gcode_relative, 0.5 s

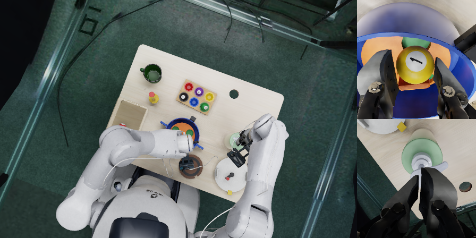R 426 -259 289, -23 12 -97, 50 87 -1, 0. L 334 -22 59, 0 -1 -100, -50 87 -1, 40. Camera 334 -13 1535, 8 3 -100, 34 -94 0

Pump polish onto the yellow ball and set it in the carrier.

T2 G91 G1 X-0.3 Y-0.3 Z-17.6 A0.0 B0.2 C0.0 S53.0
